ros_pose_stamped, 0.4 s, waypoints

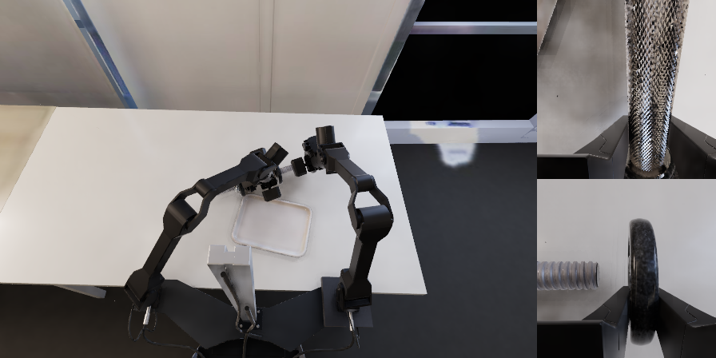R 474 -219 94, 51 13 -85, 35 -93 7, 11. L 431 -53 52, 44 -12 -89, 85 35 38, 21. Camera -125 -49 985, 50 -1 -86, 2 -100 2
right_pose: {position: {x: 0.4740, y: -0.2186, z: 0.0939}, orientation: {x: -0.944, y: -0.183, z: -0.275, w: 0.014}}
right_gripper: {position: 0.0113}
left_pose: {position: {x: 0.4308, y: -0.0532, z: 0.0519}, orientation: {x: 0.562, y: 0.793, z: 0.083, w: 0.221}}
left_gripper: {position: 0.0206}

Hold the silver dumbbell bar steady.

right_pose: {position: {x: 0.4754, y: -0.2178, z: 0.0916}, orientation: {x: -0.944, y: -0.183, z: -0.275, w: 0.014}}
right_gripper: {position: 0.0000}
left_pose: {position: {x: 0.4325, y: -0.0548, z: 0.0607}, orientation: {x: 0.558, y: 0.792, z: 0.076, w: 0.236}}
left_gripper: {position: 0.0018}
